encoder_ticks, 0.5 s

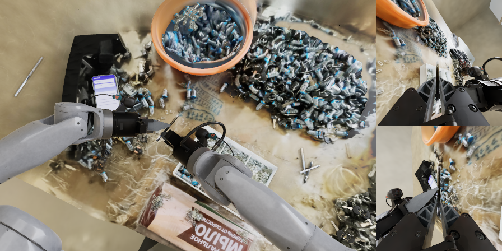R joints -41 -56 3 -108 137 1 -25, 335 150 147, 23 80 -56, -6 -56 -82, 5. L joints 111 -29 -80 -108 -96 30 -16, 359 156 146, 49 -77 -41, -19 -56 81, 5. Camera 161 -11 953, 27 13 -95, 44 -90 0
1585,1413,2084,822,3607,2057,1758,5,3311,1717,1137,819,955,2385,1861,5

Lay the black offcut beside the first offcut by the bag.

1587,1430,2086,806,3609,2059,1757,20,3320,1727,1127,819,952,2386,1857,0
